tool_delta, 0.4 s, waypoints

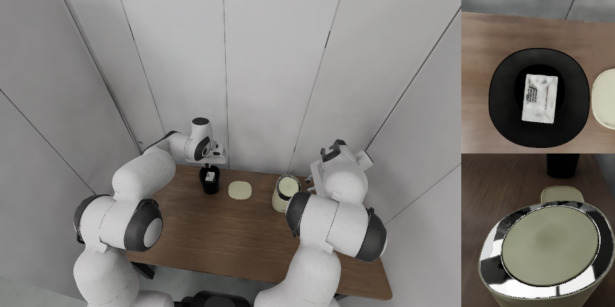R 372 839 575, -64 77 5, 8 1 100, 31. L -128 795 667, 0 100 0, 100 0 -7, 0. Camera 1019, -1 73 69, 100 1 0

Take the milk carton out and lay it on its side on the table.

R500500500500500500499 L508500518500493503541
